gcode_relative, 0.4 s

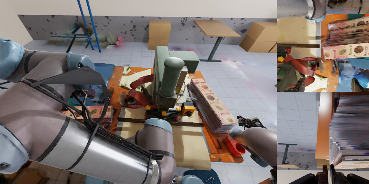R 448 -710 181, 90 8 -44, -9 100 -1, 8. L 260 292 569, 47 -2 -88, 1 100 -1, 88. Camera -66 24 954, 69 4 -72, 6 -100 0

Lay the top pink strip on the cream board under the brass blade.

T1 G91 G1 X22.5 Y9.6 Z-5.2 A0.0 B0.0 C0.0 S7.9
